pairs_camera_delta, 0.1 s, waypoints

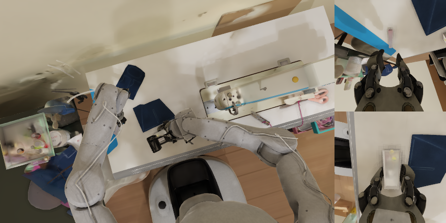R -12 104 1107, -38 25 89, -45 -89 6, 47. L -225 49 1051, -13 40 91, 93 37 -3, 30. Camera 1132, 0 -7 -100

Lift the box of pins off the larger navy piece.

R: position x=-1 y=+1 z=-1 rotation rx=-0.1 ry=-0.1 rz=+0.1 grip=+17 | L: position x=+0 y=-1 z=+0 rotation rx=+0.5 ry=-0.2 rz=-0.1 grip=+1
